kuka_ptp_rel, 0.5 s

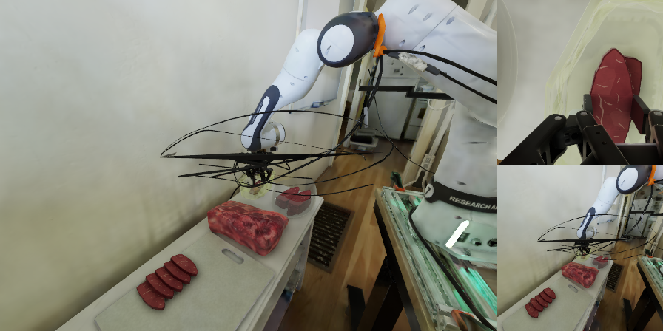R joints -8 54 -15 -99 21 150 60, 581 -254 41, -3 -2 -100, 100 -7 -3, 42. Camera 322 562 523, 33 -85 -41, -93 -36 1

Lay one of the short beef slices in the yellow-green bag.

PTP_REL {A1 0.11, A2 0.09, A3 -0.07, A4 -0.02, A5 0.24, A6 0.12, A7 0.16}
GRIP(52.6)
